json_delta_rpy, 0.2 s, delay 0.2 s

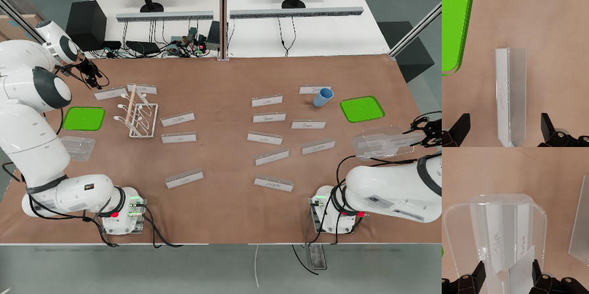R 274 -898 154, -5 28 -96, -99 -15 1, 61. L 682 757 103, -2 -3 -100, 98 22 -2, 89. Camera -53 22 936, 35 1 -94, -1 -100 -1

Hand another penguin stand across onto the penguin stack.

{"right": {"position": {"x": -0.9, "y": -0.4, "z": -10.9}, "grip": 0.24}, "left": {"position": {"x": -0.3, "y": 0.2, "z": -0.3}, "rotation": {"roll": 0.0, "pitch": 0.2, "yaw": 0.0}}}
